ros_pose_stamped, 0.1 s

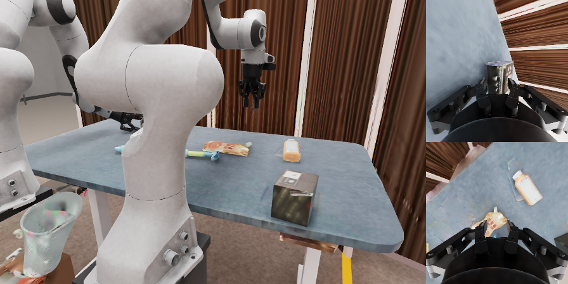R 639 -247 191, 0 0 -100, -54 -84 0, 48. L 670 326 39, 58 -64 -50, 34 -37 86, 52. Camera -355 -527 393, 86 38 -33, 41 -91 0
right_pose: {position: {x: 0.6392, y: -0.2467, z: 0.1906}, orientation: {x: 0.960, y: -0.280, z: 0.000, w: 0.000}}
right_gripper: {position: 0.0482}
left_pose: {position: {x: 0.6695, y: 0.3265, z: 0.0391}, orientation: {x: 0.809, y: 0.312, z: 0.178, w: 0.466}}
left_gripper: {position: 0.0522}

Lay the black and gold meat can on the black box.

right_pose: {position: {x: 0.6393, y: -0.2467, z: 0.1905}, orientation: {x: 0.960, y: -0.280, z: 0.000, w: 0.000}}
left_pose: {position: {x: 0.6710, y: 0.3246, z: 0.0374}, orientation: {x: 0.810, y: 0.312, z: 0.176, w: 0.464}}
left_gripper: {position: 0.0124}
